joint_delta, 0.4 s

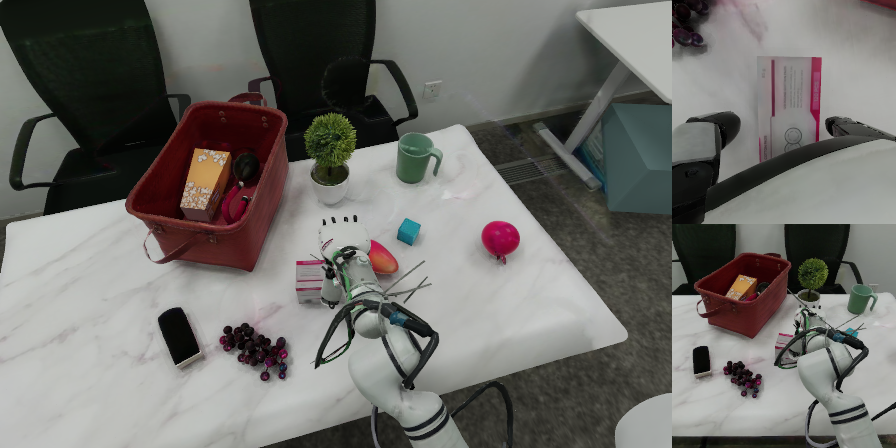R joints 12 -113 -92 102 -48 -48 25, 477 32 79, 19 20 -96, 85 -53 5, 84, tips 7 34 159, 4 144 168, -5 87 92, -23 87 84, -42 90 82. Camera 158 229 764, 49 -33 -81, -57 -82 -1

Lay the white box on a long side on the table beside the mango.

R519511501430472512532506t500500500i500500500
